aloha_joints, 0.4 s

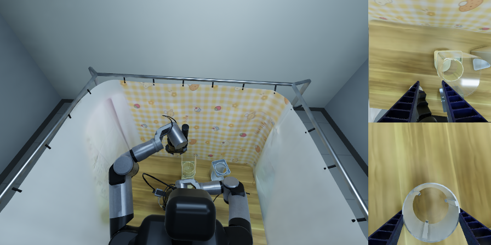R joints -74 -25 78 -106 -55 61 -70, 272 129 112, 9 48 -87, 99 -17 1, 82. L joints -114 42 -74 -72 96 92 28, 473 54 376, 26 2 -97, 7 -100 0, 41. Camera -60 -7 1278, 66 2 -75, 4 -100 1
[-1.983, 0.740, -1.292, -1.249, 1.676, 1.612, 0.487, 0.40, -1.291, -0.443, 1.369, -1.855, -0.953, 1.069, -1.219, 0.79]

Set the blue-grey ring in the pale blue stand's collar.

[-1.983, 0.740, -1.292, -1.249, 1.676, 1.612, 0.487, 0.39, -1.269, -0.567, 1.305, -2.080, -0.886, 1.207, -1.010, 0.61]
